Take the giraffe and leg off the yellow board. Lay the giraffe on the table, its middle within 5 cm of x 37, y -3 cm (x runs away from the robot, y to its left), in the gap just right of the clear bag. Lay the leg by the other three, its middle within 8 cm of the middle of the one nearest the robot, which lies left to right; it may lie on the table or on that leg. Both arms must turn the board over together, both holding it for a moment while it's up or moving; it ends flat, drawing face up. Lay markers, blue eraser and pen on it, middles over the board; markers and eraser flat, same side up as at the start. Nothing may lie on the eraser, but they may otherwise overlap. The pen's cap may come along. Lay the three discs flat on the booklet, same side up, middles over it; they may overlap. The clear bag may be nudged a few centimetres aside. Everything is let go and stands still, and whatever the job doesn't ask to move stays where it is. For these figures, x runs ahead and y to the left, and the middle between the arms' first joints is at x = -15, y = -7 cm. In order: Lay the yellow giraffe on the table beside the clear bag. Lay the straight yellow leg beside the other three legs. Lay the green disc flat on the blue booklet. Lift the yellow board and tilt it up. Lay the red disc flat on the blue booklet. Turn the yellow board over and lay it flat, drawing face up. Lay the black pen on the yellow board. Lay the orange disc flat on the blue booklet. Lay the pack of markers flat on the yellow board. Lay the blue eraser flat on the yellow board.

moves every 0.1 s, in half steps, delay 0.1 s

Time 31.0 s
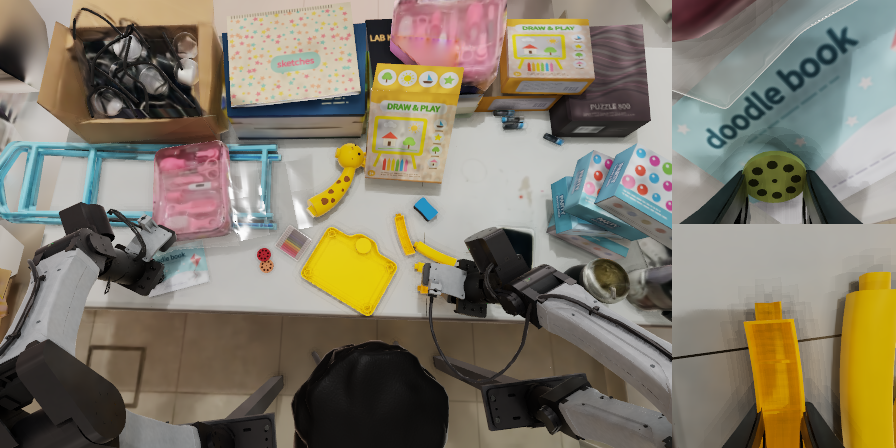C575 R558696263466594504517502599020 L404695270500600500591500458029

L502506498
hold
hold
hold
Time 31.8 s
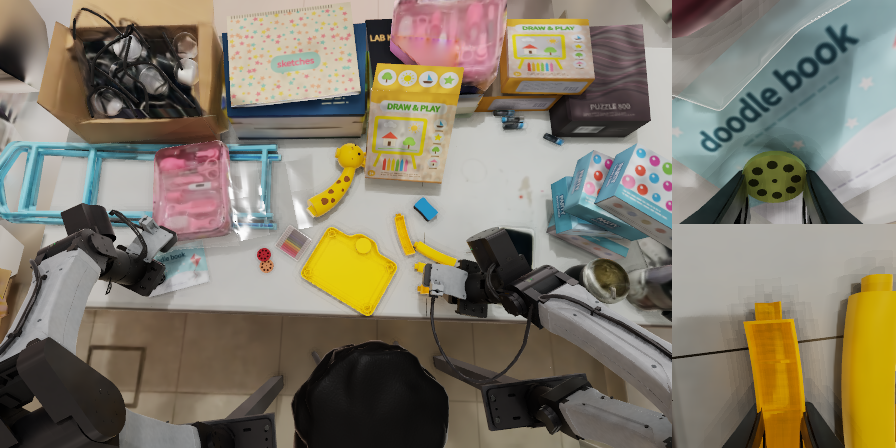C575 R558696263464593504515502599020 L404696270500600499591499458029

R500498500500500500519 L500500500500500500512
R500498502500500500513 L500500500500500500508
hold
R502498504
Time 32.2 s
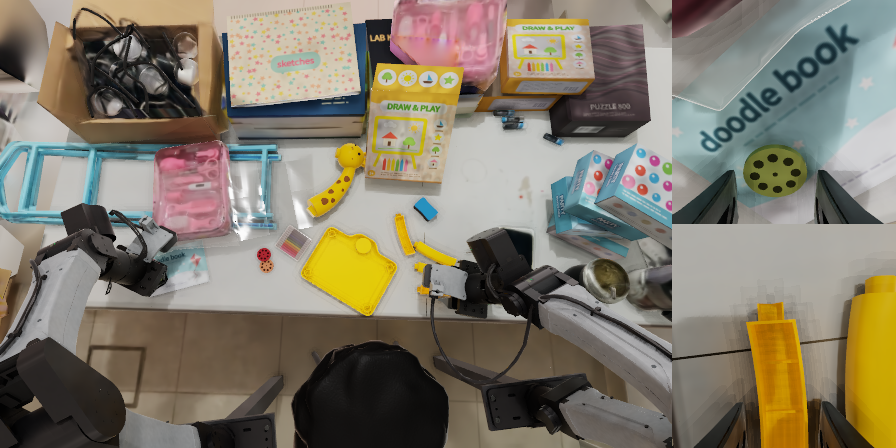C575 R558696262463593503515503599037 L404696270500600499591499458040

R500498504
R498486506 L498488502
R497472510504500500500 L496476506
R491448519508500503500 L495454510504500502500
R486426531514500505500 L489432519508500503500
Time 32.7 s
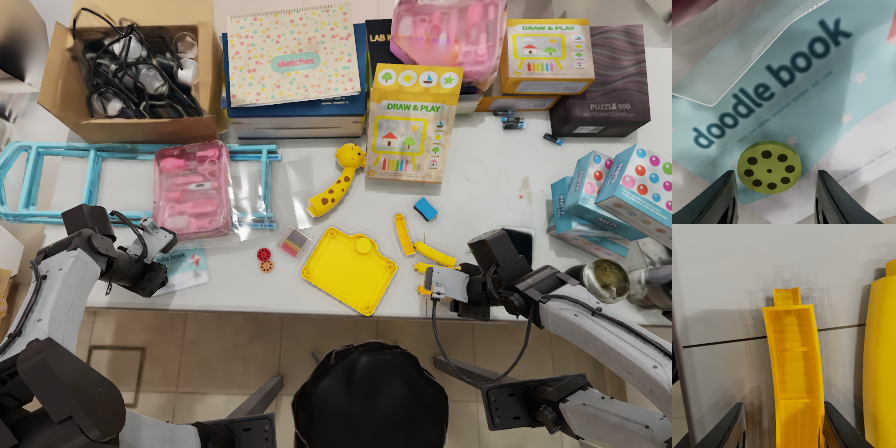C575 R559695260465594500516506599037 L405696269501600497591498458040

R484424531516486501500 L500418524510496505500
R486432527516470495500 L512408529512492505500
R478450524515458491500 L537420533513488507500
R470464522519452489500 L559438542515486507500
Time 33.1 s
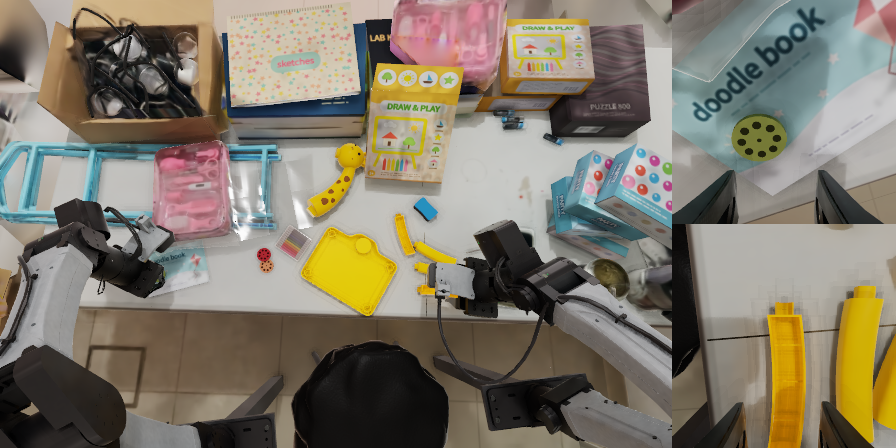C575 R558685262466594499509504600037 L406690269503600494591495459040

R459482519517448485500 L575456538512484505500
R457496513515448483500 L579466530510482505500
R453502514515448481500 L580472522508480503500
R453502514515450481500 L582476518508478501500
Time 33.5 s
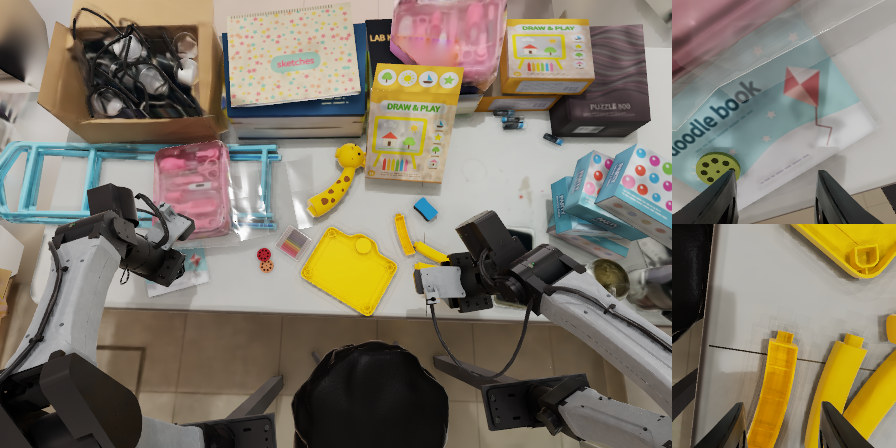C575 R552682263471596497484499599037 L419687274501600496592498461040

R451502516515450481500 L580476520508478501500
R451502516515450483500 L580476520508476501500
R449504516515448483500 L582476522510478501500
R449504514515448481500 L584478522508478501500
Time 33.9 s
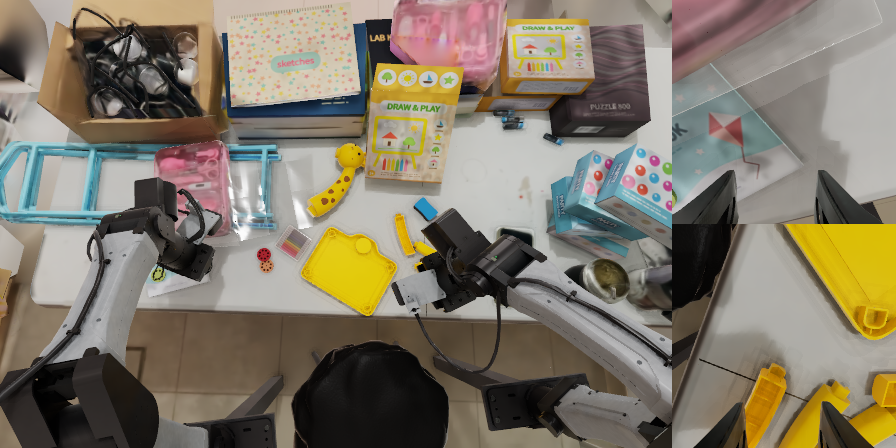C575 R545683264479598494459497591037 L432688276500600495594498466040

R449504514515448481500 L584480522508478501500
R449506514515448483500 L582480522508476501500
R465504515513464487500 L554480520508480499500
R469504514513466487500 L548482522508480499500
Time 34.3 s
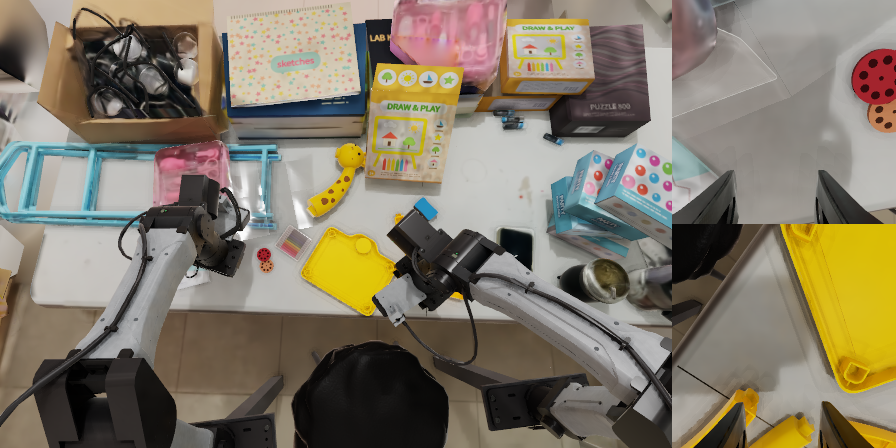C575 R537684264488599493437498578037 L446688277500600495596499471040

R469504512511468487500 L548484526508482499500
R463504511511466487500 L552484528508484499500
R473506510509474489500 L540486525506488500500
R477504510509478491500 L532486524506488500500
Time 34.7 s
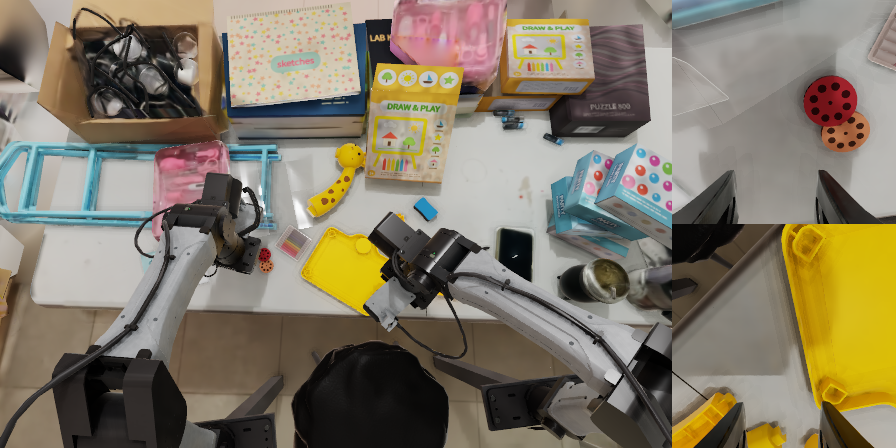C575 R533684265494600494427500568037 L453688278499600496597500476040

R479504510509480491500 L528486522506488500500
R477504510507480491500 L532486522506490500500
R479504508507482491500 L530484520506490500500
R481504508508484493500 L528484520506492498500
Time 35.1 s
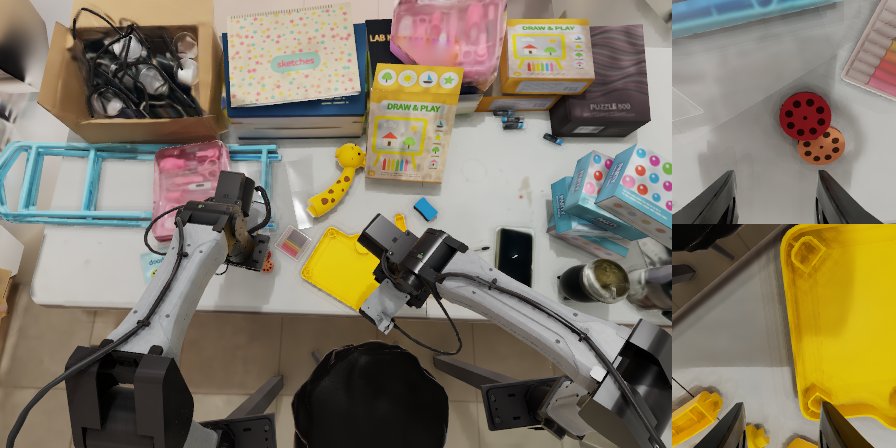C575 R531684265497600495421501561037 L457688279499600497598500479040

R481504508508486493500 L526484520506492498500
R481504508508486493500 L526486520506492498500
R481506508508486493500 L526486520506492498500
R484506505508488493500 L519486519506494500500
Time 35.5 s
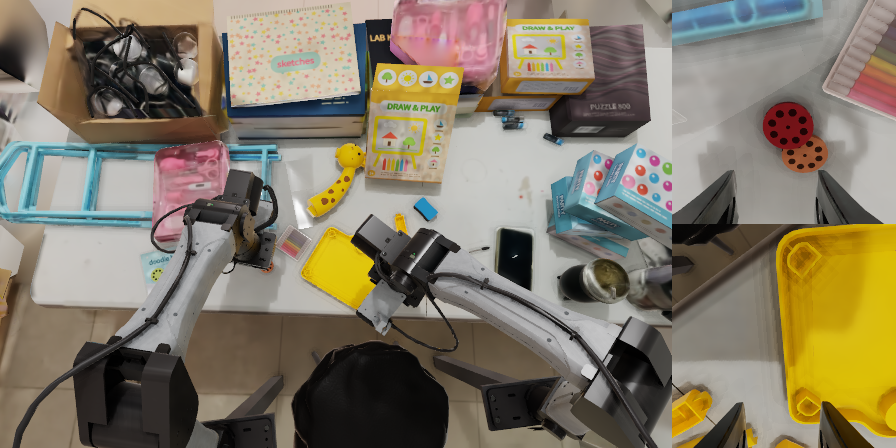C575 R529684266498600496418501557037 L460688280499600497598500481040

R488504507506492494500 L515484517506494498500
R490504507506494496500 L511484515504496498500
R488504507506494496500 L509484515504496498500
R488504507506496496500 L509484515506496498500
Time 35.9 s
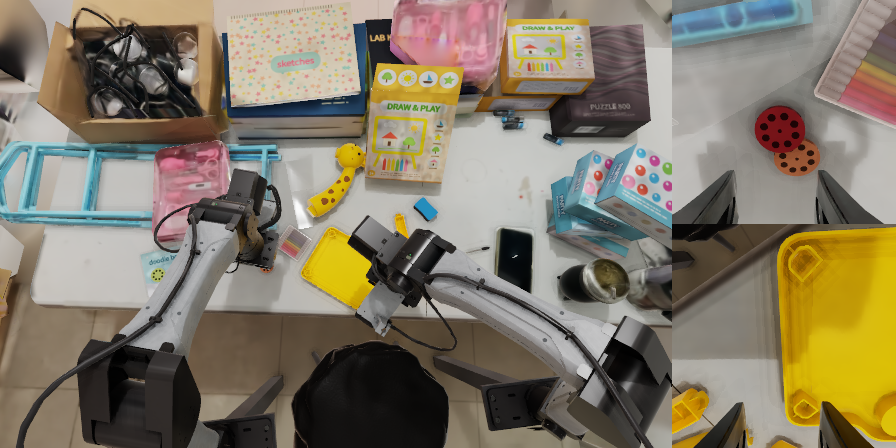C575 R529684266500600497416502555037 L461688280499600497598500482040

R490504505504496498500 L509484513504496498500
R496502502 L509486511
L507490508
L504496502
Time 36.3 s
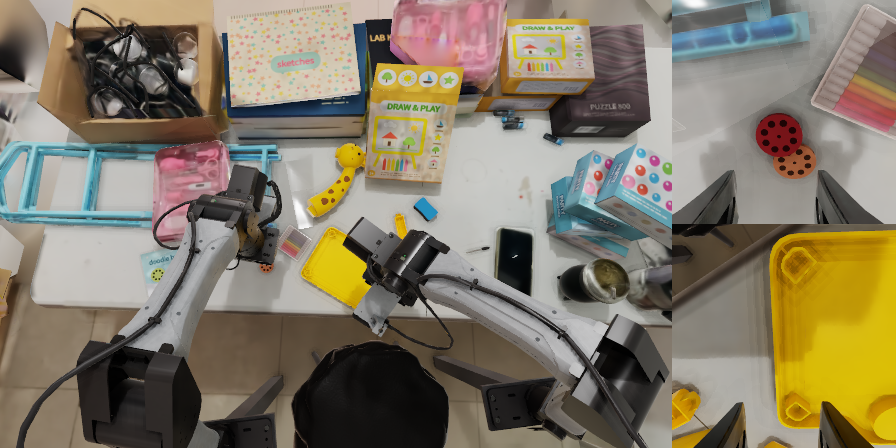C575 R528685266501600498415502553037 L461687282500600499599500483040

hold
hold
hold
hold
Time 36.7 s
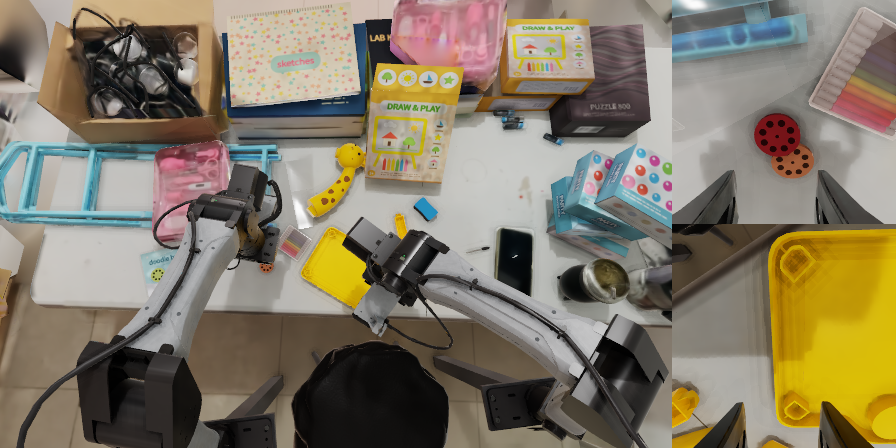C575 R528685266501600498415502553037 L461686282500600499599500484040

hold
hold
R506516498500500500493 L500520494502500500515
R510530495500498500493 L497534490502500500515
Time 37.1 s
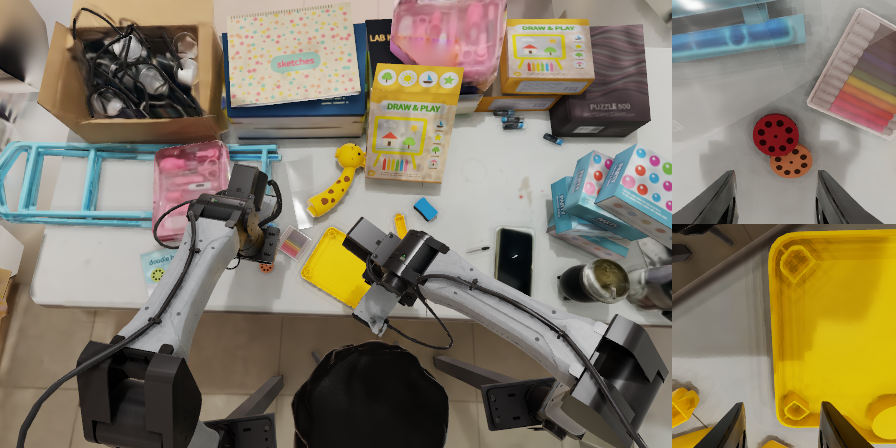C575 R527685266501600498415502553035 L462686283500600499599500484044

R517540491 L494544480498500502507
R525544486498498494500 L494544474494500502500
R521540488498500494500 L495540482
R519536490498500494500 L495538484
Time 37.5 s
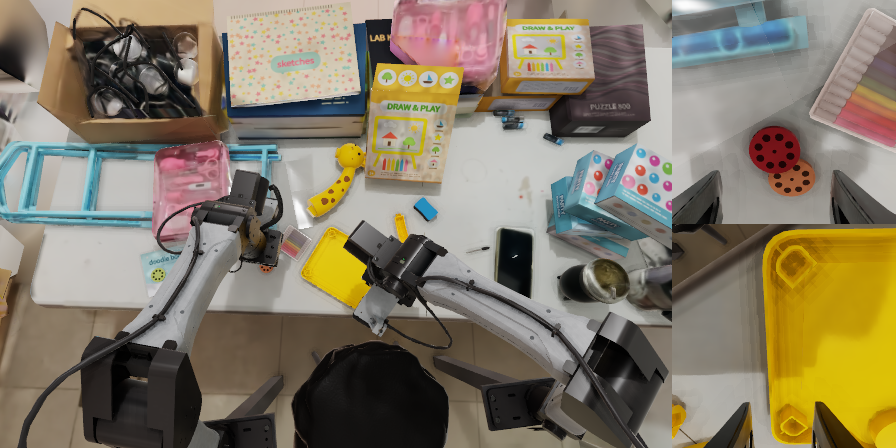C575 R527689266499600500415499552031 L462691282501600501599500484055

R517534489496500494500 L495536482
R517530489496500494500 L495530482
R515530491496500494500 L495530484
R514530493496500494500 L497530488
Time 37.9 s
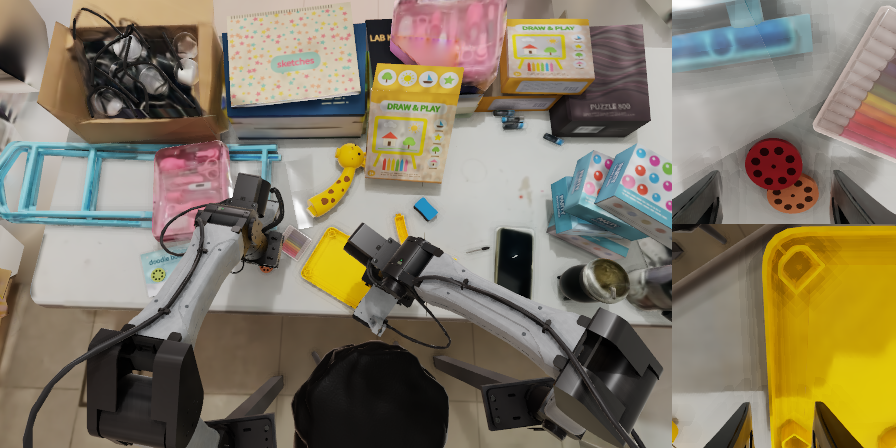C575 R527692266499600500415500552031 L462694282501600501599500484055

R514530493496500494500 L497532488
R514524493 L495526486
R514516493 L495520484
R514514493 L495516484
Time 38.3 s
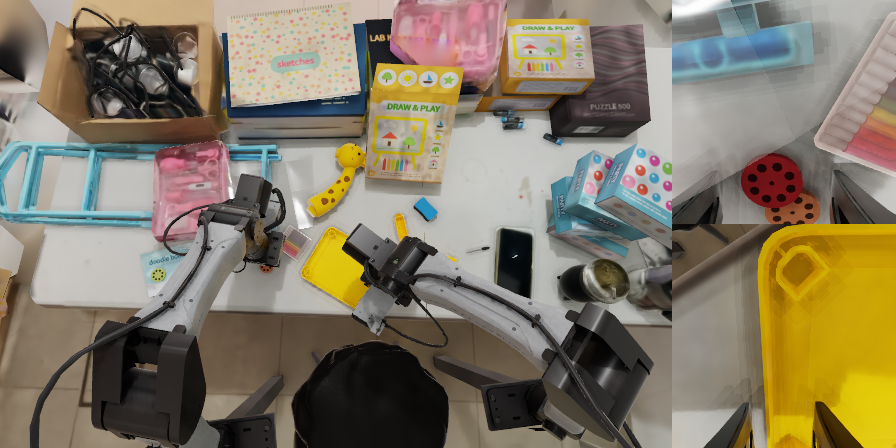C575 R527694267500600499414501552031 L462696283501600500599500484055

R514512493 L495516484
R514512493 L495516484
R514512493 L495516484
R510508495 L495512488
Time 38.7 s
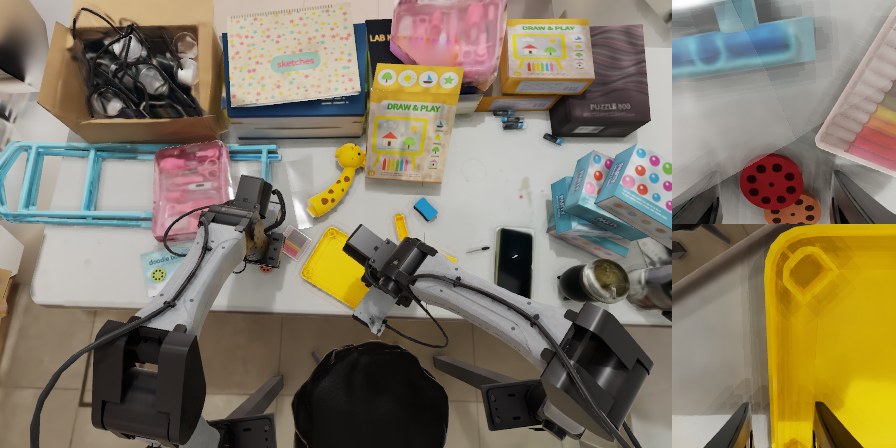C575 R528695266501600498414502552031 L462697282500600500599500484055

R506504498 L496506494
L496506496
L496504496
L496504496
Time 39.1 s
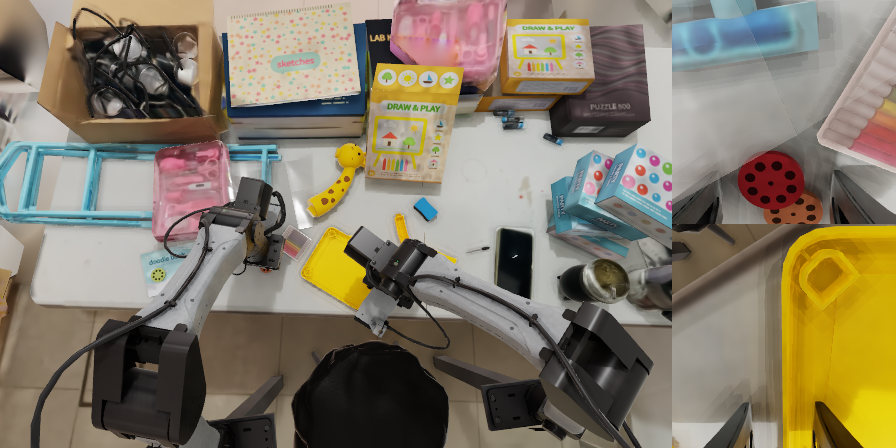C575 R529696265502600498414503552031 L462697281500600499599500484055

L496506496
L498506496
L496504496
L496504496
L498504496
L498504496
L498504496
R500498500502500500469 L498504496498500500465
R500498500500500500469 L498502498498500500465
R500498502500502500491 L498500498498500500483
L498496500498500500492
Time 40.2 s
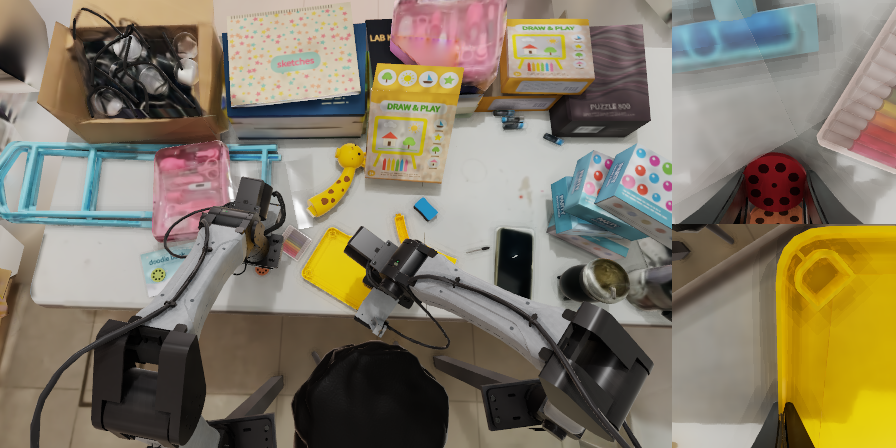C575 R529696265502600498414503552002 L462697282500600500599500484029

L498496498498500500492
L498496500500500500492
L498484504
L498472504
L499450510504500500490
L502430520508500499490
